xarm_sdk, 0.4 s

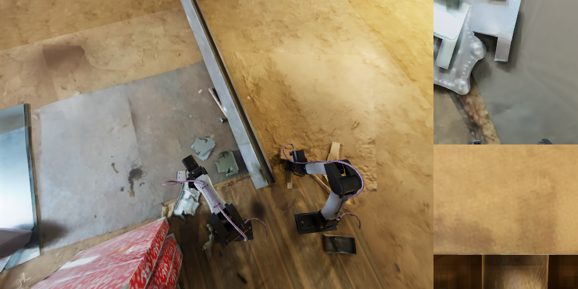R 330 -201 13, 25 -5 -97, -22 -98 0, 49. L 276 418 198, 3 25 -97, 99 -13 0, 22. Camera 147 304 1204, 30 -3 -95, -10 -100 0
right.set_servo_cartesian([330.5, -201.5, 12.9, 180.0, -14.5, -12.4])
right.set_gripper_position(467)
left.set_servo_cartesian([275.5, 418.3, 197.9, -180.0, -14.5, 82.8])
left.set_gripper_position(211)

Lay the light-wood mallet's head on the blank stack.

right.set_servo_cartesian([330.3, -201.5, 12.9, 180.0, -14.5, -12.4])
right.set_gripper_position(63)
left.set_servo_cartesian([274.7, 418.5, 196.0, -179.6, -14.2, 83.1])
left.set_gripper_position(205)
